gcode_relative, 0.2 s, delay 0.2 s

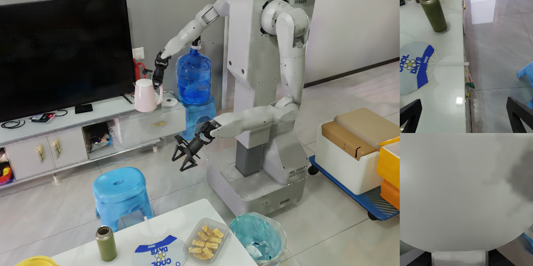R 372 -579 209, 25 -14 -96, -47 -88 1, 32. L 604 264 250, 79 3 -62, -4 -99 -11, 89. Base. Camera 1102 1404 1270, -39 -73 -56, -88 47 0

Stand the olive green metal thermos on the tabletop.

T1 G91 G1 X0.0 Y0.0 Z0.0 A0.0 B0.0 C0.0 S0.0
M100 (base) 9.5 -1.6 0.9
